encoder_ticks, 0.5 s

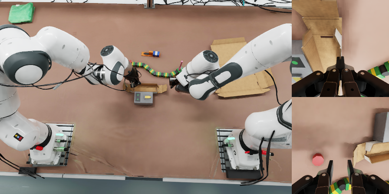R joints -12 17 54 -154 2 177 -140, 305 -165 70, 0 31 -95, 4 95 31, 30. L joints -32 29 -22 -130 -40 172 -102, 340 46 39, -3 -37 -93, 100 -1 -3, 3. Camera -142 -15 1094, 35 1 -94, 2 -100 -1
1914,2240,2667,297,2073,4058,452,30,1683,2375,1802,570,1595,4001,889,3

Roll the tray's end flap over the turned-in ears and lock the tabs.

1901,2264,2673,307,2073,4072,426,30,1689,2384,1796,567,1592,3996,896,0
